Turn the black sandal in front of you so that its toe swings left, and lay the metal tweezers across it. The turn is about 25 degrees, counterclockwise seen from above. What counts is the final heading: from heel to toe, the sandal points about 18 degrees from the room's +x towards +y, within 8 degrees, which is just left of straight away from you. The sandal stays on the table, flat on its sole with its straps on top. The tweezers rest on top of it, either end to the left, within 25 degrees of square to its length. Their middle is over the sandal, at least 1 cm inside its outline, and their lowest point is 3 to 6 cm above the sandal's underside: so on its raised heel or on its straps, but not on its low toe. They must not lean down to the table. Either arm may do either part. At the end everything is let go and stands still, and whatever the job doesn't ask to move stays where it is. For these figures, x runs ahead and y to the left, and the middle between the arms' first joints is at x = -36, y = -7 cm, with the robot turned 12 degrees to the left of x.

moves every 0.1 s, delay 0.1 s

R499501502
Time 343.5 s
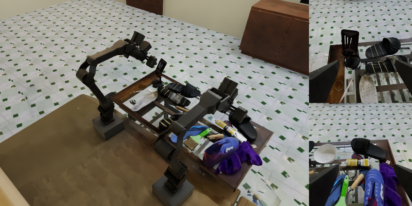C542 R586672427555565553569500428087 L494671531556566550567499426086

R496505508500500504500
R490511515500501508500
R484516523499502511500
R478520529498502512500
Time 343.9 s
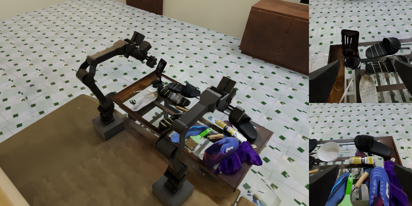C542 R583676433549570552569505428086 L494671531556566550567499426086

R472524532497503513500
R465527534496503514500
R459529534494504514500
R454530533492505513500
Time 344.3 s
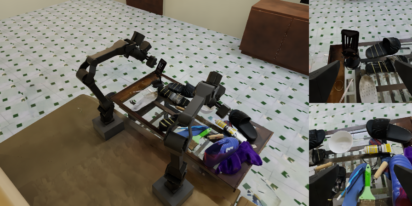C542 R571685444539580546565512425086 L494671531556566550567499426086

R450531529491506510500
R447531525491506508500
R446529521491505505500
R447526516492505503500
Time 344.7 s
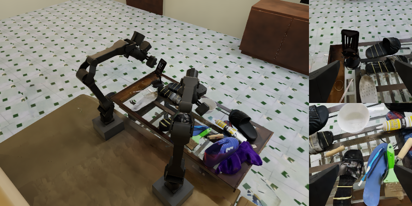C542 R547699457530590531556509418086 L494671531556566550567499426086

R449524511493505500500
R453522508494504499500
R459518505495504498500
R467515502496503498500
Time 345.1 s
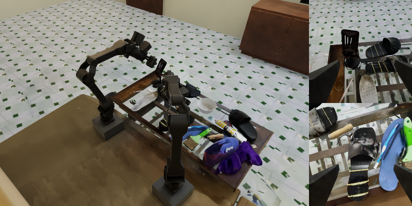C542 R528709460532593520552501414086 L494671531556566550567499426086

R476511501498502498500
R486506501
R495502500
hold
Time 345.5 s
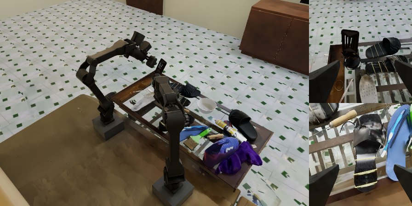C542 R521711460534592518550498414086 L494671531556566550567499426086

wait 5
R496515500499500501500
R489548496497501505500
R485573489495502508500
R487563486495502507500
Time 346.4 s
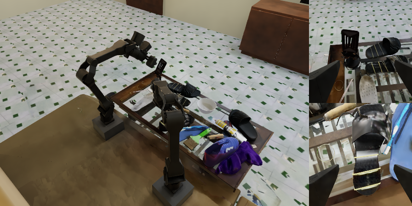C542 R518727458529595514549498413086 L494671531556566550567499426086

R494529492498501503500
R498506499
hold
hold
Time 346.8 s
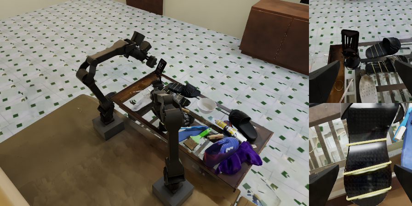C542 R517735455527596512549497413086 L494671531556566550567499426086

hold
L500505502500501502500
L498517507499503506500
L495534512498506511500
L491550516496509516500
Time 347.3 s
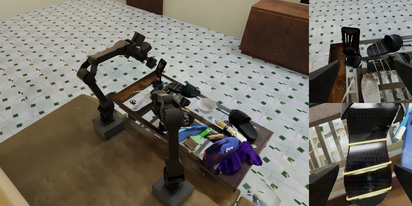C542 R517735455527596512549497413086 L493678534553571547564503423086

L487559517494512518500
L482564516492514517500
L478566512490515515500
L475564507489515513500
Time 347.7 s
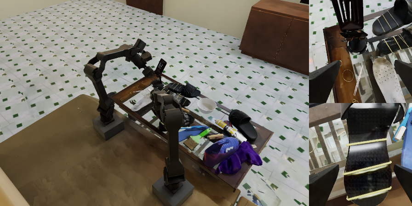C542 R517735455527596512548497413086 L487699539543584532550507414086

L475557503490514510500
L478548499491512506500
L482535497492510504500
L489521497495506502500
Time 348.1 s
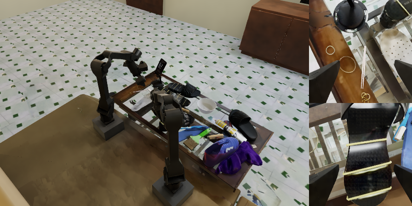C542 R517735455527596512548497413086 L478721540537592513533500405086

L496508499498503500500
L500502499
hold
hold
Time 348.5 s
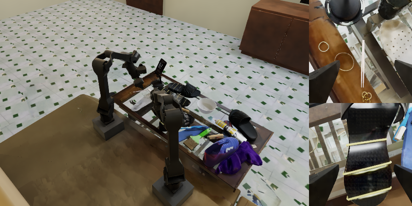C542 R517735455527596512548497413086 L476724539537593508529497404086

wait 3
R500500500500500500494 L499506501500500501494
R500500500500500501494 L498512501500500503494
R500500500500499500488 L498514501499501503488
R500500500500500500488 L499513501499501503488
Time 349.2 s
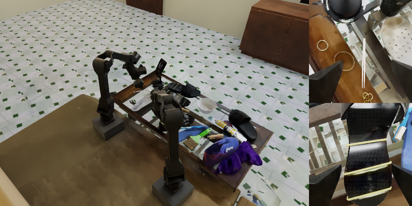C542 R517735456527596512548498412073 L476728540535594507528497404077

R500500500500500500488 L499511501499501502488
R501499500500500500488 L499510501499501502488
R500500499500499500488 L499510501500501502488
R500500500500500500488 L499505501500501501488
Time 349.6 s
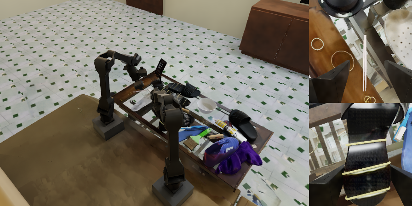C542 R517735455527596513549498413061 L475732540532594506527497404043

R500501497500495500488 L499505500500500501488
R501500495500490500488 L500505501500500501488
R501500493499489500494 L499506500500500501489
R501500494500490500494 L499505500500500501488
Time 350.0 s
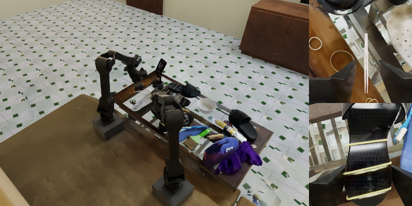C542 R517735454525596515558498418059 L475734540531595506526497404029

R501500495500491500494 L500505500500500500488
R501500496500491500504 L500505500500500500506
R501500496500491500500 L499504500500500500494
R502500496500492500500 L500504499499500500505
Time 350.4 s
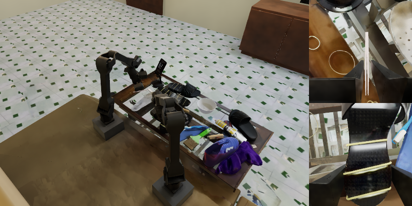C542 R517735452523596518567498426060 L475735540531595506527497404018

R502500495500492500500 L500504500
R502500495500492500500 L500505499
R502500496500492500500 L500504500
R501499498500495500500 L500503500
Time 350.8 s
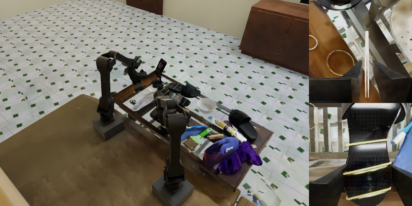C542 R518735450520596520575498433060 L475737540531595505527497404016

R501500497500494500500 L500503500
R501500497500492500500 L500504500
R502499496500491500500 L500505500
R501500496500491500500 L499505500
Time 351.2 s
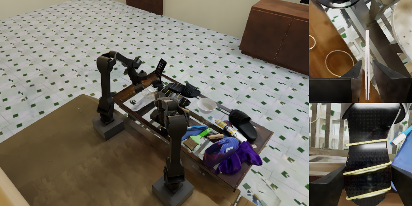C542 R518735449518596522580498440060 L475738540531595505527497404016

R501500498500495500500 L500503499
L500502499
L500502499
L499502500
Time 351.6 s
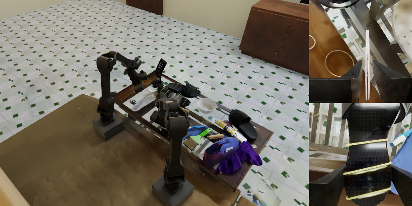C542 R519734449517596523583498445060 L475738540532595506527497404016

L499503499
L500502499
L500502499
L499502500
L499502500
L500502499
L500503499
L500502500
L499502500
R500500500500500500521 L499503499500500501494
R500500500500500500521 L500503499500500501494
R500500500500500500512 L500503499499500500492
L500502497499500500495
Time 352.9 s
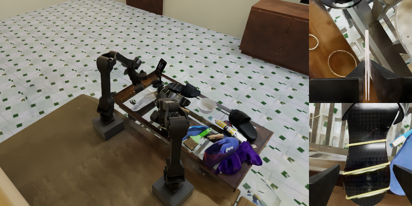C542 R519734449517596523583499445080 L475738541531595507527499404007

L500502497499500500495
L500502497499500500495
L500503497499500500495
L500503497499500500495
R500496500 L500496497499500501504
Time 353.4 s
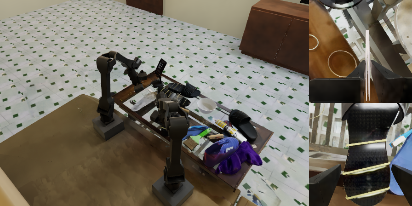C542 R519734449517596523583499445079 L475738541531595508527499404006

R499491500 L500490497
R500488500 L501486497
R500488500 L501485500
R500489500 L501485500
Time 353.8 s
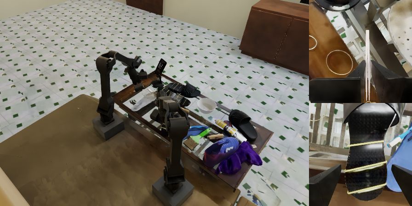C542 R519730449517596523583498445079 L475734539530595505526497404006

R500489500 L501485499
R500489500 L502484499
R501488501 L501484498
R500488500 L501484499
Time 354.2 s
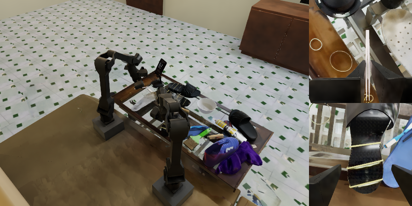C542 R519727449517596523583498445079 L476729539530595505526497404006

R500491500 L501487499
R500491500 L500487500
R500490500 L500486500
R500488500 L501484501
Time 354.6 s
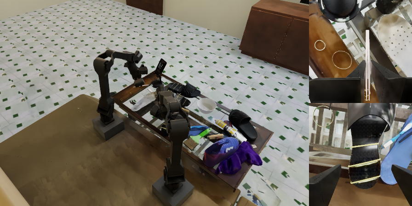C542 R519722449517596523583498445079 L476723538530595505526497404006

R500488500 L500484501
R500489500 L500484501
R500489500 L500484500
R500493500 L500489500
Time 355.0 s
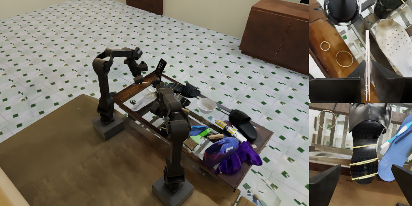C542 R519719449517596523583498445079 L476718538530595505526497404006

R500497500 L500495501
hold
hold
hold
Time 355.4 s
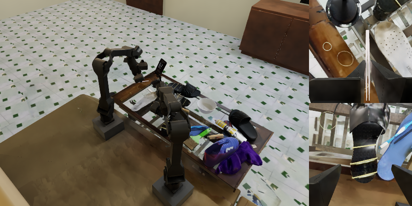C542 R519717449517596523583499445079 L476716538530595506527497404006

hold
R504498501
R513492503503501500500
R527485507506503501500
R540478507509504501500
R552470505511504500500
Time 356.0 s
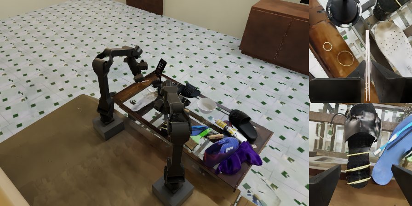C542 R526713451517595528582502442079 L476716538530595506527497404006

R562464499513505497500
R568460492514506494500
R571456484514506491500
R569454476513506489500
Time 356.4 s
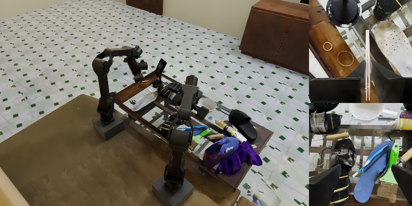C542 R555696449527585544577509436079 L476716538530595506527497404006

R565454469512506487500
R557456465510506486500
R548461463507507486500
R537466466505506487500
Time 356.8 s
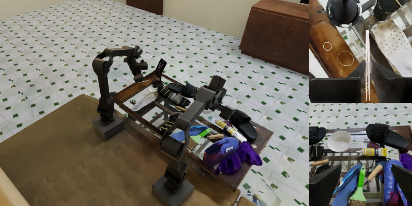C542 R579679435546572553572505431079 L476716538530595506527497404006

R525476473503504490500
R514485484501502494500
R505494494
R501498499
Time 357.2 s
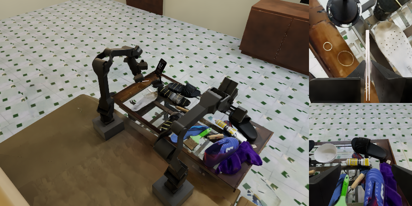C542 R586672428555565552570500428079 L476716538530595506527497404006

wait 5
L503500498500501499500
L511501493499504500500
L521501486500507500500
L532500478500510500500
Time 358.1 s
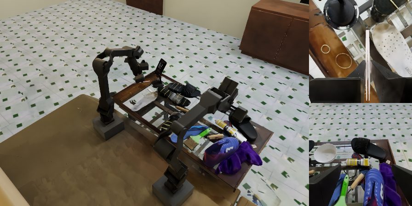C542 R586672427555565552570500428079 L480716536531595504522497402006

L539501469500513500500
L545500461500515500500
L547501452500517500500
L547501443500519501500
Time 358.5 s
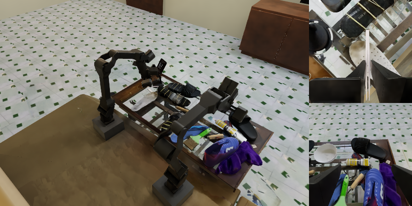C542 R586672427555565552570500428079 L497716520531595498502497400006

L545500436500520500500
L540501430500520500500
L534501425500520500500
L526501423500520500500
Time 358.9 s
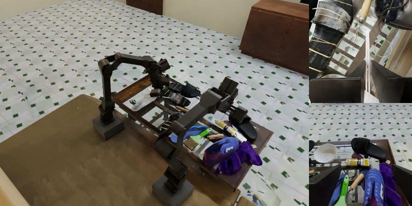C542 R586672427555565552570500428079 L512717496529595490477497403006

L519501423500519500500
L512501426500518500500
L506500433500516500500
L501500441500514500500
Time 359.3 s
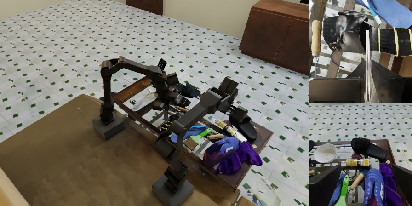C542 R586672427555565552570500428079 L519717466526595483452497412006

L498500452500511500500
L497501464500509500500
L498501479500505500500
L500501492
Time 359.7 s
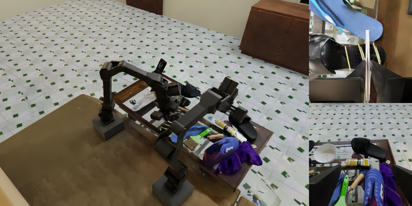C542 R586672427555565552570500428079 L518717448523595480440497420006

hold
hold
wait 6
L501508499
L502525495500498499500
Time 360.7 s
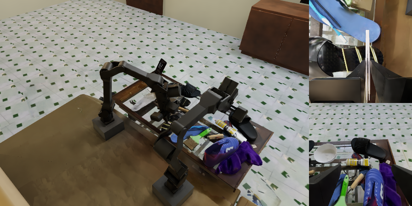C542 R586672427555565552570500428079 L518718447523595479440497420006

L502531495500496500500
L500519497
L500504500
hold
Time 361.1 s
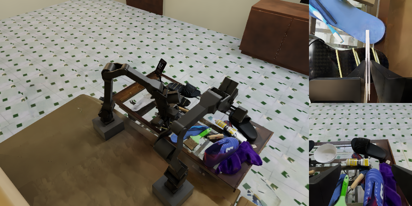C542 R586672427555565552570500428079 L518726446524595480443497418006

hold
hold
L500500500500501500518
L500500500500501500518
L500500500500500500512
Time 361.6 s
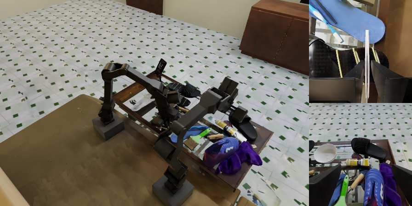C542 R586672427555565552570500428079 L518726446524595480442498418019

hold
hold
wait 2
L499494500
L500488500
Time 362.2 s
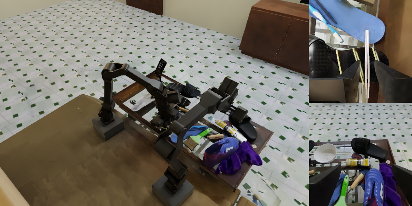C542 R586672427555565552570500428079 L518726446523595480442497419023

L501484500
L501485500
L500486500
L499487500
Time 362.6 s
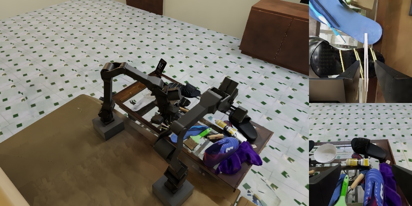C542 R586672427555565552570500428079 L518720446523595480442497419023

L498486501
L498485501
L498485502
L498484501
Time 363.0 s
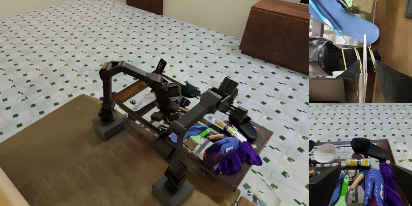C542 R586672427555565552570500428079 L518714446523595480442497418023

L498486501
L499492501
L500497501
hold
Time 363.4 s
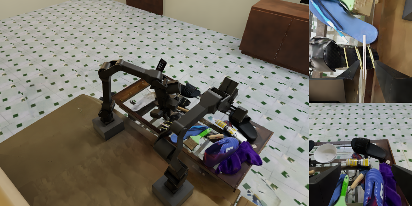C542 R586672427555565552570500428079 L517710447523595480442497418023

hold
hold
hold
hold
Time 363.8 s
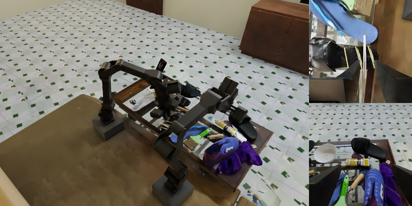C542 R586672427555565552570500428079 L517710447523595480442497418023

hold
hold
hold
hold
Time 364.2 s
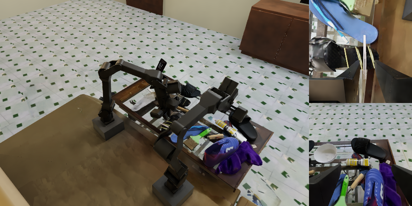C542 R586672427555565552570500428079 L517710447523595480442497418023

hold
hold
hold
hold
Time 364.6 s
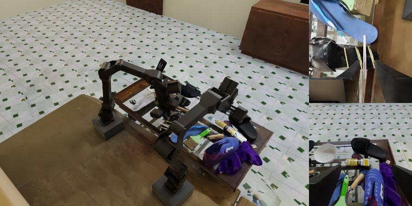C542 R586672427555565552570500428079 L517710447523595480442497418023

done
